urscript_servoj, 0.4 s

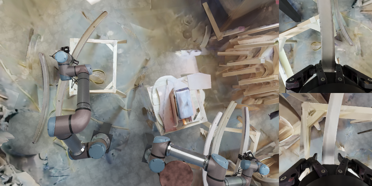R joints 2 -27 57 -120 -91 -93, 163 -1038 422, 0 0 -100, -10 99 0, 79. L joints 112 -50 87 -126 -90 32, 584 607 510, 0 0 -100, 16 99 0, 45. Camera 587 156 2285, -7 -7 -100, 26 -96 5
servoj([0.0341, -0.4788, 1.0003, -2.0920, -1.5802, -1.6264]) # right
rq_move(25) # right
servoj([1.9550, -0.8737, 1.5180, -2.2052, -1.5639, 0.5579]) # left
rq_move(125) # left

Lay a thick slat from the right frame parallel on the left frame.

servoj([0.0323, -0.4689, 1.0058, -2.1076, -1.5798, -1.6288]) # right
rq_move(142) # right
servoj([2.0402, -0.7510, 1.4938, -2.2990, -1.5669, 0.2225]) # left
rq_move(242) # left
